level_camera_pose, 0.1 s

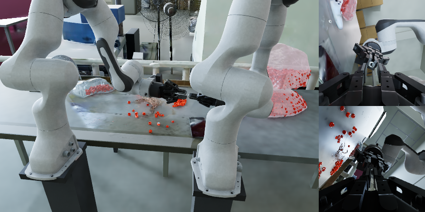R 159 518 984, -93 0 38, -22 -82 -53, 6. L 109 517 1002, 93 0 -38, -7 -98 -17, 21. Camera 666, 0 50 87, 100 0 0
R540630496407500538478418447006 L527629500593500462493402483021

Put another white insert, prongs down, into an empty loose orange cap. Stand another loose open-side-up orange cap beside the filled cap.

R540630496407500538479418447000 L527629500593500462493402484021
